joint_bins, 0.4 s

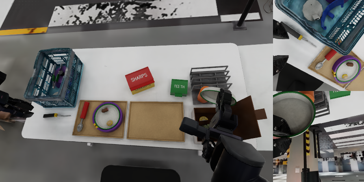R joints 39 -75 6 -138 -5 56 -40, 400 -420 240, 92 -26 -30, 26 -18 95, 5. L joints -92 76 -119 -81 47 25 -63, 369 441 159, -8 -46 -88, -79 -51 34, 36. Camera 143 -205 858, 41 16 -90, 4 -99 -16

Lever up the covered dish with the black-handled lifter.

63 121 175 163 167 103 182 0 144 126 123 135 115 76 142 96
